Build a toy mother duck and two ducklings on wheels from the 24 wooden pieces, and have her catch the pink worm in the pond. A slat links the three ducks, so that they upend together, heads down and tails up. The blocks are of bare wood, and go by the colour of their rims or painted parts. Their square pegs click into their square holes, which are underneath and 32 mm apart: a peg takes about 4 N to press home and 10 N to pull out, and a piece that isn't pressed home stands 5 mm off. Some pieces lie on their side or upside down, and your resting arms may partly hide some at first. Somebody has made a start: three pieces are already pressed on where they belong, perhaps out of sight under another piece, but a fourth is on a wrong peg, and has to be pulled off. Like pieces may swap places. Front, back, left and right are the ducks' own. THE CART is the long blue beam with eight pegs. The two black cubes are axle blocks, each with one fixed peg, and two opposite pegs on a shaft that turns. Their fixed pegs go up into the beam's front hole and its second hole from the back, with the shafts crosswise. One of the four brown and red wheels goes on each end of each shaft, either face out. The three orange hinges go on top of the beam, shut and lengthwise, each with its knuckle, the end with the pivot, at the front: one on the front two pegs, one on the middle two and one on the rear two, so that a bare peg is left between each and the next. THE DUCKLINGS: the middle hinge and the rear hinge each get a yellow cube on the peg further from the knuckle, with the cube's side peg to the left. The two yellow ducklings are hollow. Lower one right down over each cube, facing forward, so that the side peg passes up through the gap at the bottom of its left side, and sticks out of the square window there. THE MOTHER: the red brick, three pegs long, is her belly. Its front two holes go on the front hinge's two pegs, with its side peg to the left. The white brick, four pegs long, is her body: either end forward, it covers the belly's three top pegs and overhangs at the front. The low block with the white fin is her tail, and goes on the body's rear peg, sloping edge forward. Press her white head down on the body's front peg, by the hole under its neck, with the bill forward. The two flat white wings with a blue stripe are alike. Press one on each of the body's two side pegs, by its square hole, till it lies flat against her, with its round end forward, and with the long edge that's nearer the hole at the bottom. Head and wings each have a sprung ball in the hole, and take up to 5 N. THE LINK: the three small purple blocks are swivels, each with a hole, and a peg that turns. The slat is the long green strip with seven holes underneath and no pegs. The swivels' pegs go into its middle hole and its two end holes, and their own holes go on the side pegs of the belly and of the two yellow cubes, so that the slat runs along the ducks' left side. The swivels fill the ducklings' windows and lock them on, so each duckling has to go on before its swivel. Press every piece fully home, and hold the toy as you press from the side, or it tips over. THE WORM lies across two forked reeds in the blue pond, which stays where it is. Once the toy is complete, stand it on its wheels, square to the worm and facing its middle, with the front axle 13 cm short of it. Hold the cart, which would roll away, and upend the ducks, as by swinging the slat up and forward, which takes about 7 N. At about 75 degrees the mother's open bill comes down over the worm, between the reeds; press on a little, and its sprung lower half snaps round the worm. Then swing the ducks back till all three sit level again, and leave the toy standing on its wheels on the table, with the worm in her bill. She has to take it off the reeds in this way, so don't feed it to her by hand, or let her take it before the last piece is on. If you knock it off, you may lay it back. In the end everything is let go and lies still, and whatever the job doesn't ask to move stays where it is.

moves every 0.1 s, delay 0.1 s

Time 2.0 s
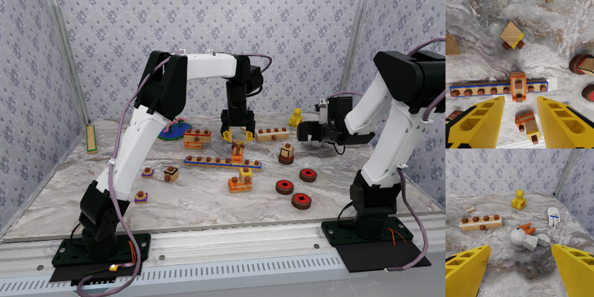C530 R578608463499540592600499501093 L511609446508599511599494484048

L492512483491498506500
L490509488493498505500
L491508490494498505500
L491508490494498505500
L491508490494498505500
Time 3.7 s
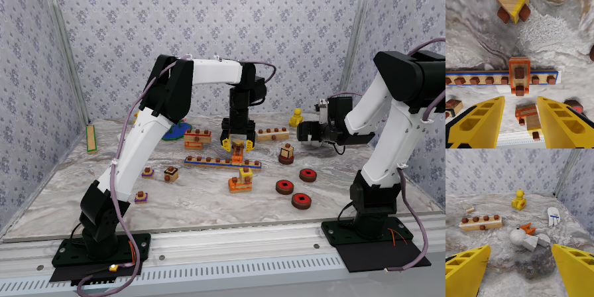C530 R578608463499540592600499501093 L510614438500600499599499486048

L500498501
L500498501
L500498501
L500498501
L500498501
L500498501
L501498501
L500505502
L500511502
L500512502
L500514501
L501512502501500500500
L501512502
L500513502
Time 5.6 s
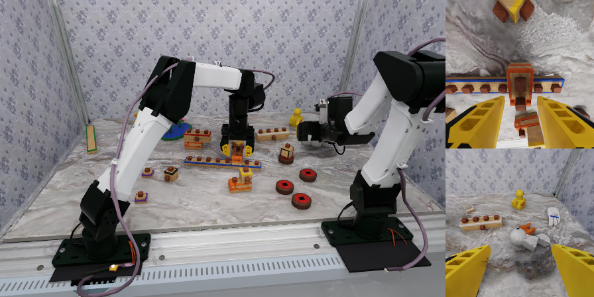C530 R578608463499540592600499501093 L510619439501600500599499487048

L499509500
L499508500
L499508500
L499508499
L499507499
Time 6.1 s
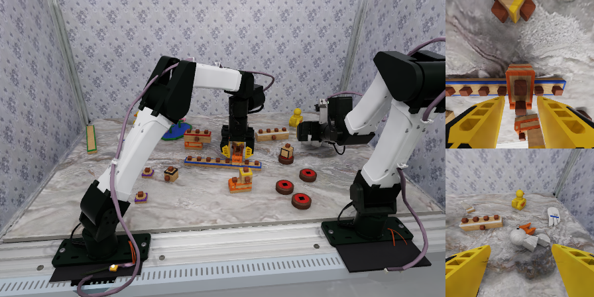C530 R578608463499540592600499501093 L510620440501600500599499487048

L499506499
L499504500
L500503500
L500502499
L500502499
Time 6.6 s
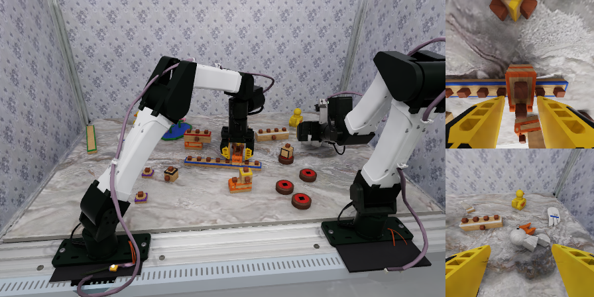C530 R578608463499540592600499501093 L509621439501600500599499487048

L499502499
L500502499
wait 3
L500501500500500501460
L500501500500500501460
L500501500500500501470
L500501500500500501470
L500501500500500501470
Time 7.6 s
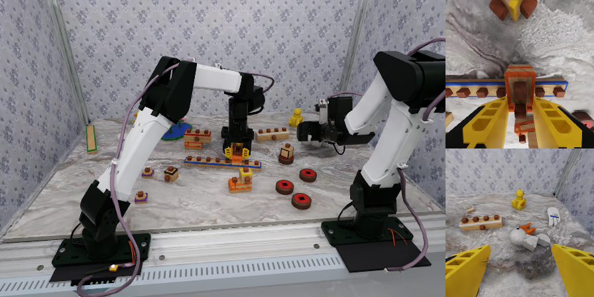C530 R578608463499540592600499501093 L509621439501600500599499487031

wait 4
L500487500
L501473501
R497488501500498499500 L505447506504501494490
R493475502501495498500 L508426509508501488490
R476467503505483493500 L510411510512502481490
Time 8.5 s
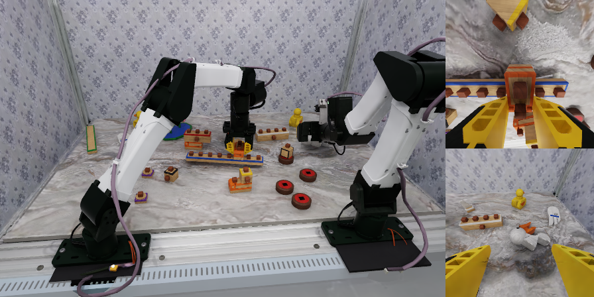C530 R578609463499541591600499501093 L511617441502600501599498487031

R458459507510471488500 L510397512516502475490
R443466504513462484500 L510383513520504469490
R436472500515458482500 L512374515524505465490
R435471495519456481474 L514377516527509461490
R436467494524456481474 L517383518530513457490
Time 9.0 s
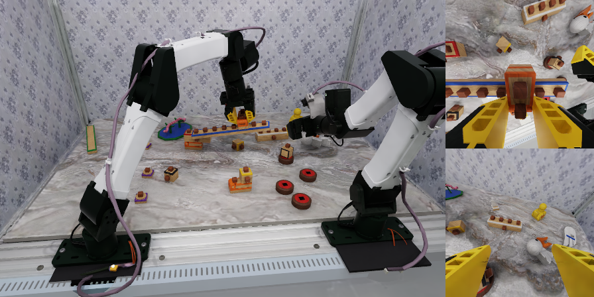C530 R564602462473537589593484534087 L514588446527595516595475483031

R437464491528456482480 L516398517532518457490
R438464488531456483493 L514411516533522457490
R441464483534457485500 L511425511537526459490
R444464479536458486500 L509430506541529459490
R447465474539459487500 L502436495546531461490
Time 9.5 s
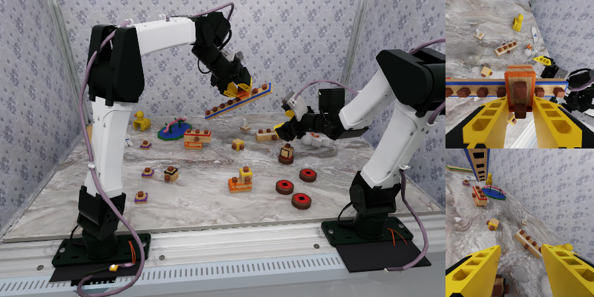C530 R544596457437526573560456567061 L514570451566571527574446460031

R450465470541460489500 L498435487551532462490
R454467466542460490500 L490444475556532464490
R458469463543461492500 L485451466560532466490
R462470460544462494500 L482469456561530470490
R465473458544463496500 L480482450562528473490
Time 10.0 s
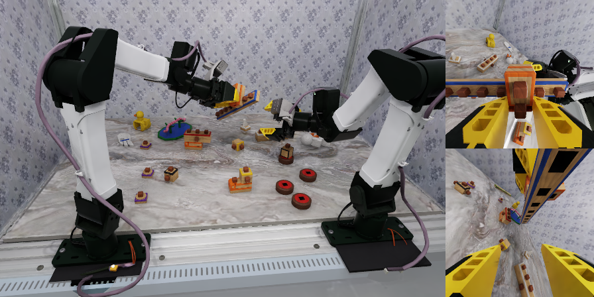C530 R529590448413513548524426563061 L508574446589539523542445428031

R470476456544464498500 L481488447558524477490
R474478455544465499500 L481491446554520480490
R479482459540469501500 L483483451549516483490
R482484462537472502500 L487477458544513486490
R481488470529478503500 L493469474536509488490
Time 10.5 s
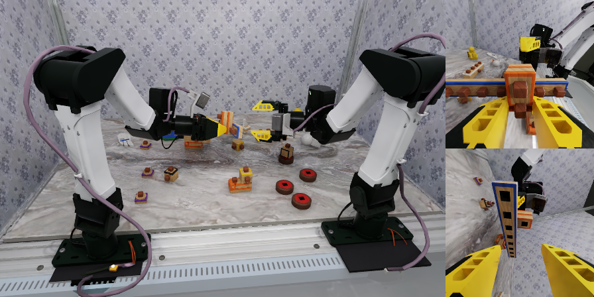C530 R519585433401503512500404527061 L500589429598514512516470406031

R479490477523483503500 L496469484528506491490
R484492486515489502500 L498472491521504493490
R491494493509494502500 L497478493516503495490
R496495498506497501500 L497482493513503496490
R497496499504498501500 L497484494511502497490
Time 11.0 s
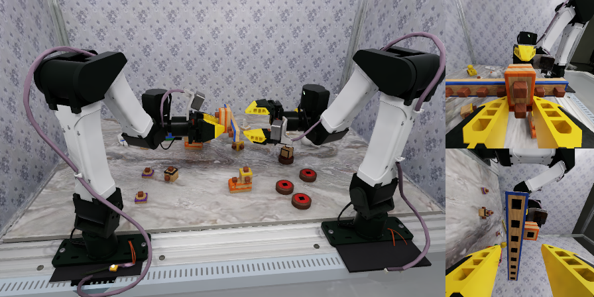C530 R513582425400500494500400503061 L499584424600503508508490401031

R497497499502498500500 L498486494510502497490
R497497499 L499487496508501498490
R497497499 L499488497506501498490
R498499500 L499490499504500499490
L499493499
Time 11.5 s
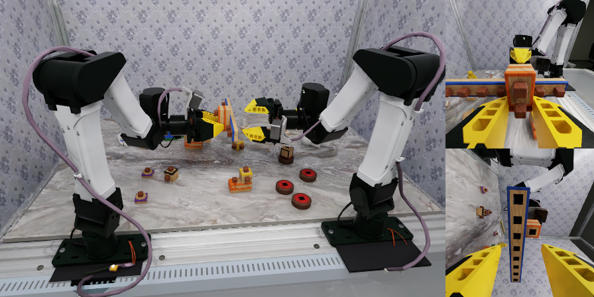C530 R512581425400499492501400499061 L498582422600501506506498400031

L500497500
R500502500
L500502501
L500502501
L500502501
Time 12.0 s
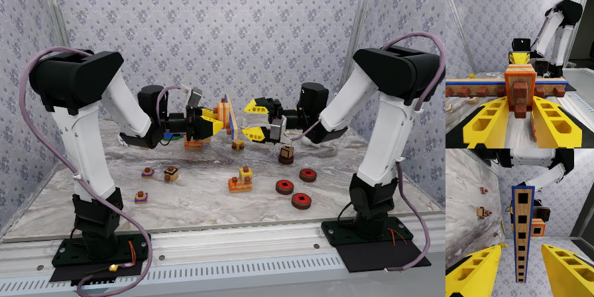C530 R512581425400500492500400500061 L498580422600500506506500400031

L500502501
L500502501
hold
hold
hold
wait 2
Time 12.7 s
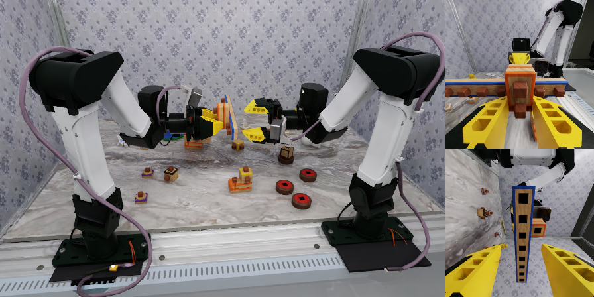C530 R512582425400500492500400501061 L498580422600500506506500400031

hold
hold
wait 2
R493499499
R487499498
R487499499
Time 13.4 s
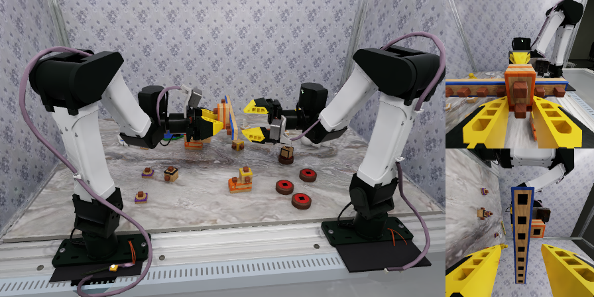C530 R511581424400500490500400500061 L498581422600500506506499400031

R489501503
R490503506498504500500
R490504506498504500500
R490505506497504499500
R493505507497505499500
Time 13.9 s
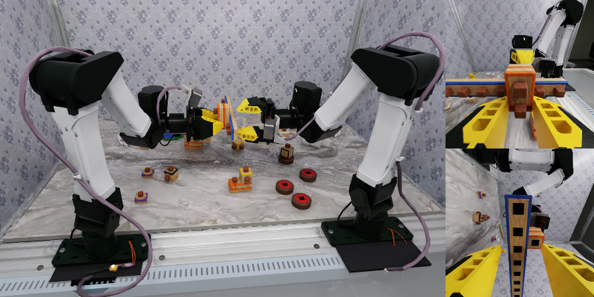C530 R507580422401499488501400499061 L498581422600500506506499400031

R492505507497505499500
R492506507497505499500
R492506506497504499500
R495506507497504499500
R497507508497504499500
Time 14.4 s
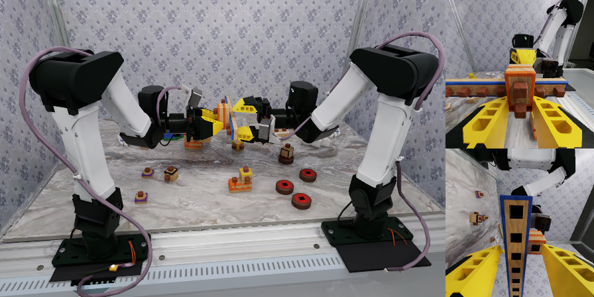C530 R503579422401499489501400499061 L498581422600500506506499400031

R499507508497504499500
R499507507497503499500
R499507507497503499500
R499506507497503499500
R499505505498503499500
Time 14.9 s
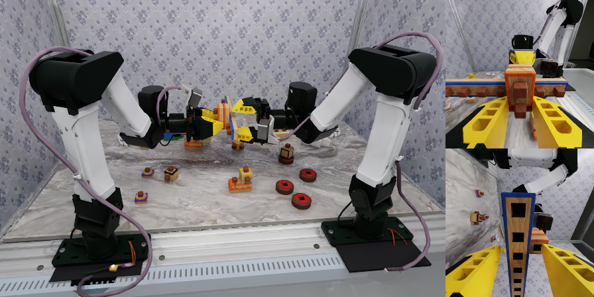C530 R503580423400500490501400500061 L498581422600500506506499400031

R500501503
R500501502
hold
hold
R500501500499499500460
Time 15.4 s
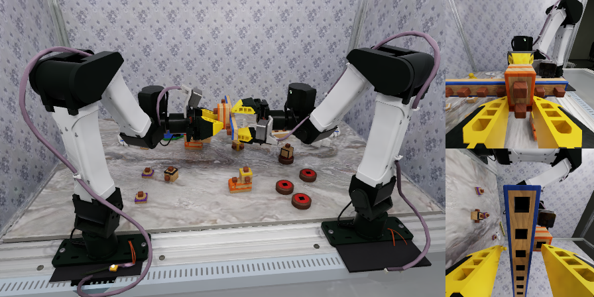C530 R503581424400500493500400501061 L498581422600500506506499400031

R500501500499499500460
R500500500499499500460
R500500499500499500469
R500500499500499500469
R500500499500499500469
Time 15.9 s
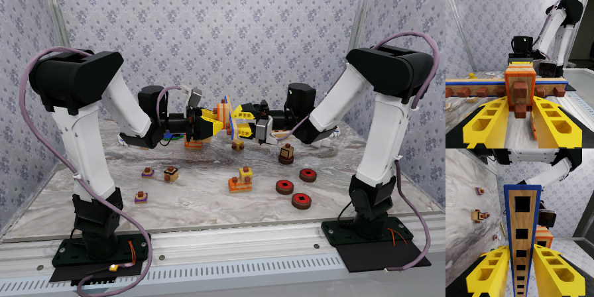C530 R503581424400500492500400501031 L498581422600500506506499400031

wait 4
R502500501 L498500501
R503501502500501500490 L495500502500499500490
R503501501 L495500502
R503501501 L492500503
R504501502500501500490 L489501504500498500490
R504501502 L490501504
R506502502500502500490 L487501504500497500490
R507502503 L485501505500496500490
R507502504 L485501505500496500490
R508502504 L485501505500496500490
R508502504 L486501506500496500490
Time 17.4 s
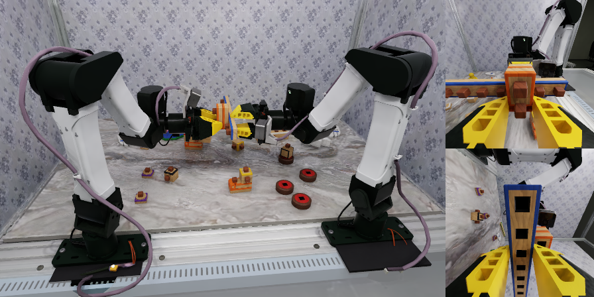C530 R502581424400500492500400501031 L497581422600500505505499400031

R508502504 L486501505500496500490
R508502504 L486501505500496500490
R508502504 L486501505500496500490
R508502504 L486501505500496500490
R508502504 L486501506500496500490
R508502504 L486501505500496500490
R509502504500503500490 L486501506500496500490
R509502505499503500490 L485501507500495500490
R510503505499504500490 L484502507499495500490
R510503506499504500490 L483502507499495500490
R511503506499504500490 L483502508499494500490
R512503507499504500490 L482502508499494500490
R512503507499504500490 L482502509499494500490
R512503507499504500490 L482502508499494500490
R512503507499504500490 L483502508499494500490
R512503507499504500490 L483502508499494500490
R512503507499504500490 L483502508499494500490
R512503507499504500490 L483502508499494500490
R512503507499504500490 L483502508499494500490
R512503507499504500490 L483502509499494500490
R512503507499504500490 L482502509499494500490
R513503508499505500490 L481502509499493500490
R513504508499505500490 L480502510499493500490
R514504509499505499490 L479503510499493500490
R515504509499505500490 L479503511499492500490
R510504502 L490501503500496500490
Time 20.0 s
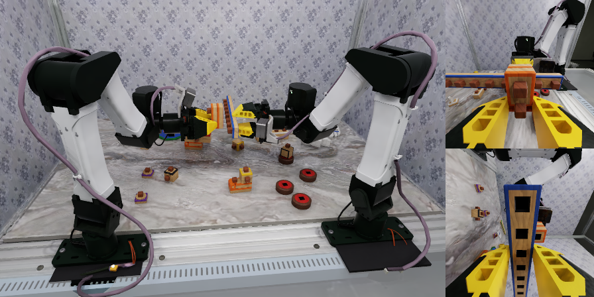C530 R504581427400500496500400503031 L492581425599501510510498401031

R505503496 L497500497
R504503495 L499500496
R504503494 L499500496
R504503494 L499499496
R503501495 L499499496
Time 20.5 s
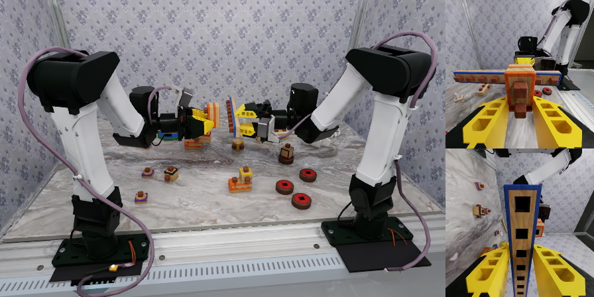C530 R505582428400501497499400505031 L491582426599501512512498401031

R502498497503500501490 L500499497
R501496499503500501490
R501496500
R501497500
R501497500
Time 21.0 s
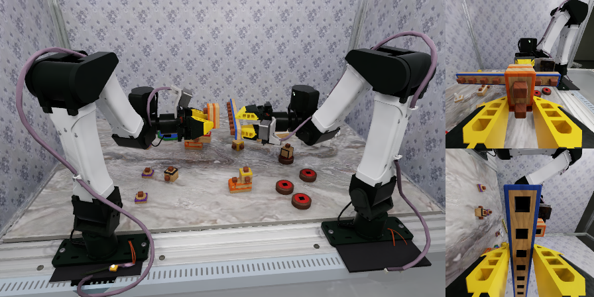C530 R506583427400501496499400505031 L491581425599501512512498401031

R500497500
R500497499
R500497500
R500498500
R500498500
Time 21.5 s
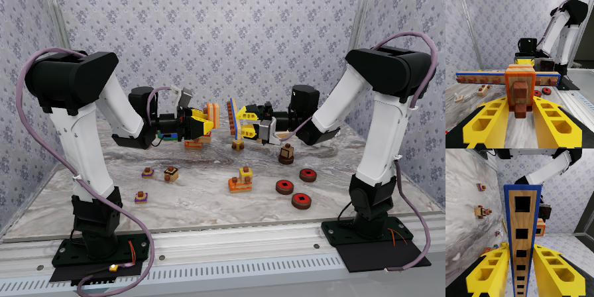C530 R506583427400500497499400504031 L491581425599501512512499401031

R500498500
R500498500
hold
hold
hold
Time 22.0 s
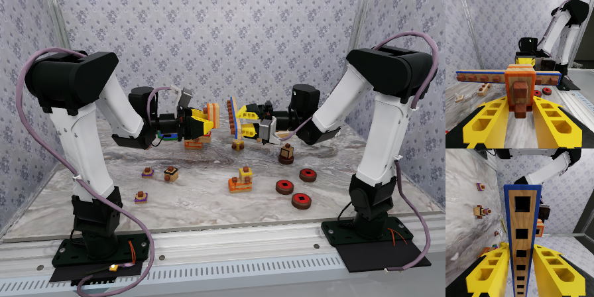C530 R506582427400500497500400503031 L491581425599501512512499401031

hold
R493498494501498500490
R486496488501495500490
R487496489501495500490
R490497493501497500490
R494497500
R495497501
R495497501
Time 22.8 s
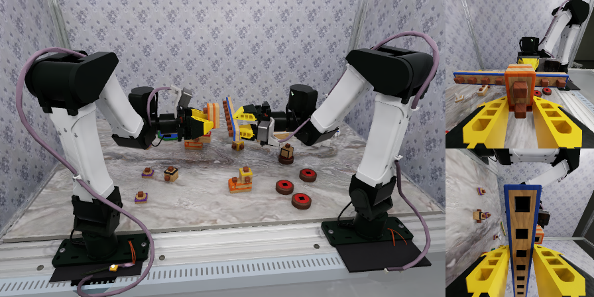C530 R504582424400500493500400501031 L491581425599501512512499401031

R495497501
R496497501
R498498501
R499500501
hold
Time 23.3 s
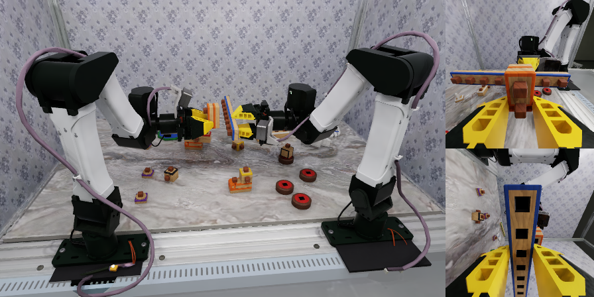C530 R503581424400500492500400501031 L491581425599501512512499401031

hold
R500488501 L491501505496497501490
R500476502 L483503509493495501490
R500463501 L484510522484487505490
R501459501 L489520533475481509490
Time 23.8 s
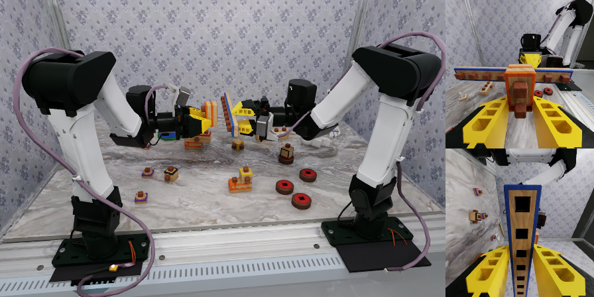C530 R503576424400499492501400500030 L489581427599501516516498401031

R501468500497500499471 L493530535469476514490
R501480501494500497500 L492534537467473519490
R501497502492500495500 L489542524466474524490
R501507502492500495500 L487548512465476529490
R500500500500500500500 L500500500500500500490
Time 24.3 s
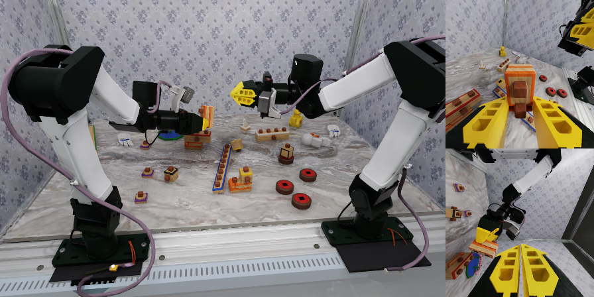C530 R503561424400497492503400496000 L485589438588527540547473416031

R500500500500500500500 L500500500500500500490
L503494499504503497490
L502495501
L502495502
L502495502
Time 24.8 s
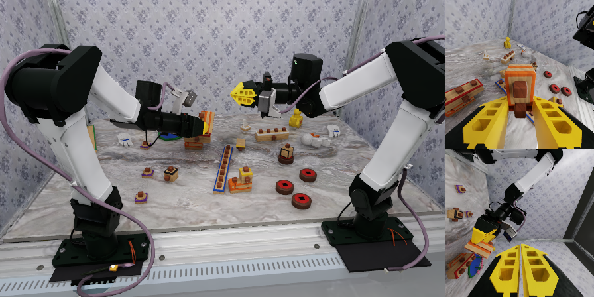C530 R503561423400498492502400496000 L485592438585533542551472419031

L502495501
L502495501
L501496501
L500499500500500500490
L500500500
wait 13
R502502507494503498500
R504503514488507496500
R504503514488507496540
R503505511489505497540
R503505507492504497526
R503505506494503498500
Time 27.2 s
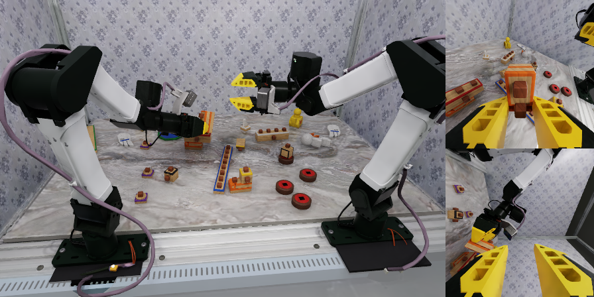C530 R503560425400498494501400502039 L485592438585533542551472419031

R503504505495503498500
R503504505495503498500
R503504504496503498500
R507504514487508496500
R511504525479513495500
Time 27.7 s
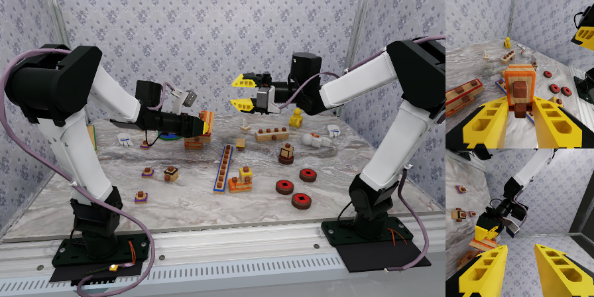C530 R503562427400500497499400507041 L485592438585533542551472419031

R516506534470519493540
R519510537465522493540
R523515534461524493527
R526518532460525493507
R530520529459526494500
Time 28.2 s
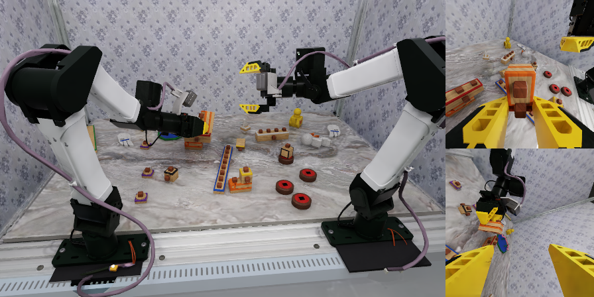C530 R510563438402509518498407538084 L485592438585533542551472419031

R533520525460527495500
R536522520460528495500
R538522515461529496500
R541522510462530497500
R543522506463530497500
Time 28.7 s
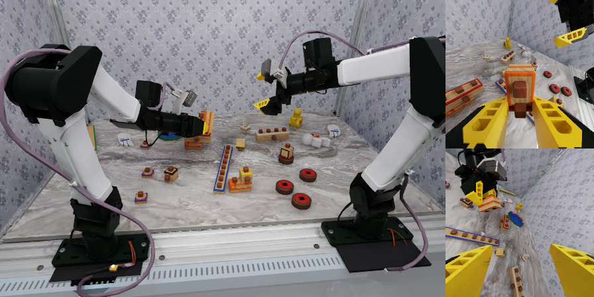C530 R525569450417534545517438577087 L485592438585533542551472419031

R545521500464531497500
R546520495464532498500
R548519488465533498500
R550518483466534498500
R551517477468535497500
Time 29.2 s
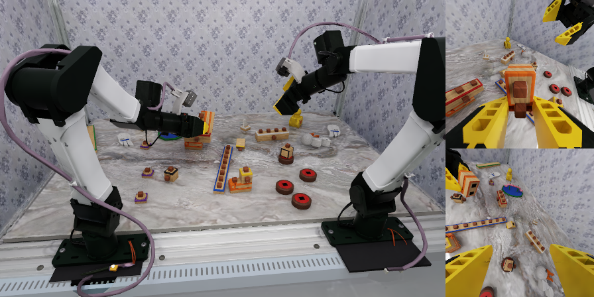C530 R543575450441559555550473582087 L485592438585533542551472419031

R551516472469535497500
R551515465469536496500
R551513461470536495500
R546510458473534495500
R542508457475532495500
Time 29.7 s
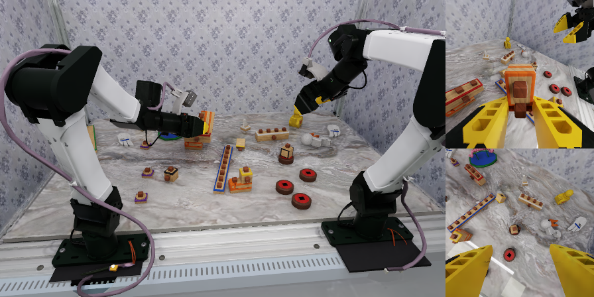C530 R563578440470581551583496556087 L485592438585533542551472419031

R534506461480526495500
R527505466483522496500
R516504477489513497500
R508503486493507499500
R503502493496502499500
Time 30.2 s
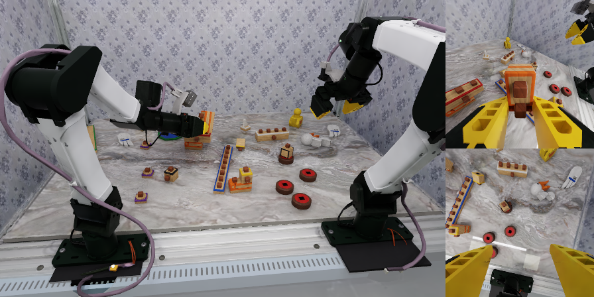C530 R574579429488591539595500530087 L485592438585533542551472419031

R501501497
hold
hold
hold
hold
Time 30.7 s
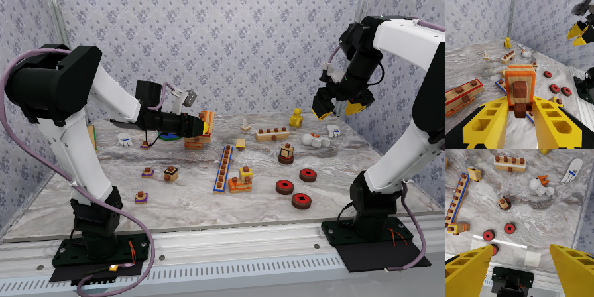C530 R575579427489592537596500527087 L485592438585533542551472419031

R504500502500502501500 L505512495495500506490
R510500503500506501500 L510523490490499512490
R517500505500510500500 L513535479484500523490
R521500506500512500500 L513542470481501532490
R527500506500515500500 L502542460480503540490
R532501506499518500500 L490542451480504545490
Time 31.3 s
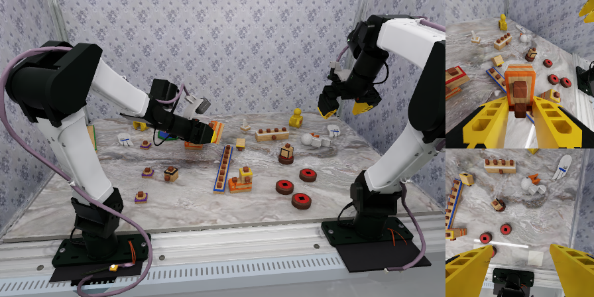C530 R580579427492592538598500519087 L491598433580550535553470421031

R531501505499518500500 L475537443481507548490
R529502505499516500500 L465532437483509550490
R524502503499514500500 L454526436485513550490
R522502503499512500500 L447522436487515550490
R519501503500510500500 L444527444489516547490
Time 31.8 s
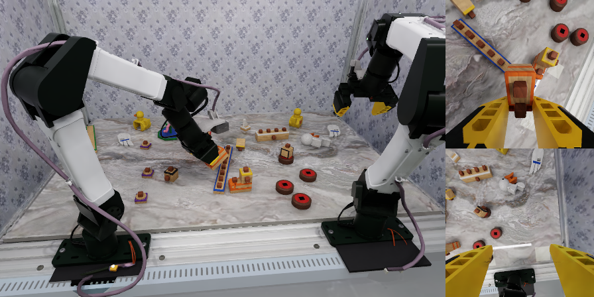C530 R593578428502592538600500495087 L489609412542590512554486417031

R517501503500510500500 L445534450491516543490
R511502503500506500500 L454538466493512533490
R506502504500503500500 L462544476494508525490
R503503504 L469537483494504518490
R502503504 L478524488496503513490
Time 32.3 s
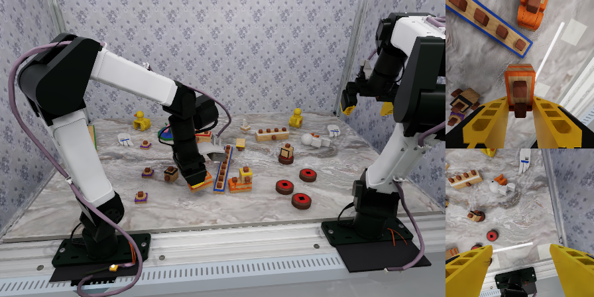C530 R597578428505592538599500486087 L479617400511599503543498410031

R502503504 L486513493498502508490
R502503504 L488511493498502507490
R502502504 L489511493497501507490
R501501504 L488511492497501507490
R501500503 L489510493497501506490
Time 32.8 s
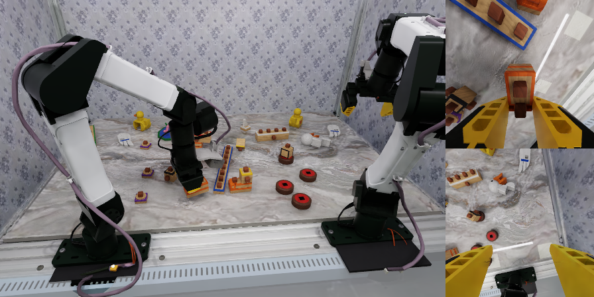C530 R597578428505593537599500486087 L476620399505600501542499409031

R501500503 L491507494498501505490
R501500503 L495503496498501503490
R501500502 L497501497
L498501497
L498500497
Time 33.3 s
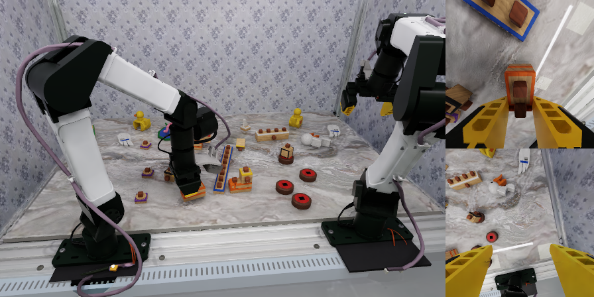C530 R598578429506592538599500485087 L474623398501600500541500409031

L498500498
L498500498
hold
hold
hold
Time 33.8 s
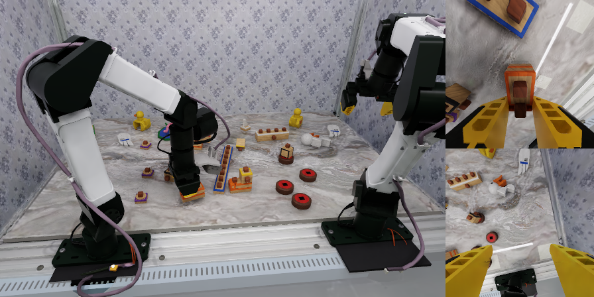C530 R598578429506592538599500485087 L473623397500600499541499409031

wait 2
L501503501
L501506501
L501507501
L502507502
L504505504502499498490
L505503505503499498490
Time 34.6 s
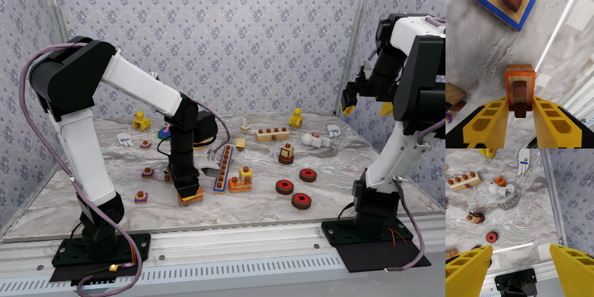C530 R598578429506592538599500485087 L472624396498600497541498409031

L505502505503499497490
L505502505503499497490
L505502505503499497490
L505502505503499497490
L505502505503499498490
L504502504502499498490
L504502504502499498528
L504502504502499498528
L504501504502499498524
